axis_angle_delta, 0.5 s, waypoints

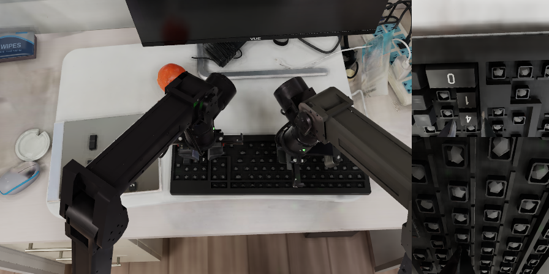R 317 -91 25, 0 24 -97, -100 2 0, 0. L 320 79 37, -9 2 -100, -2 -100 -2, 23. Camera 5 7 867, 40 7 -91, 0 -100 -8

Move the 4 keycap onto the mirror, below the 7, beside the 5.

right position: -0.2 0.3 -0.8; rotation: 0.36 0.71 0.61 1.1
left position: 0.0 0.0 -1.2; rotation: -0.40 -0.59 -0.70 0.5; gripper: 1.9
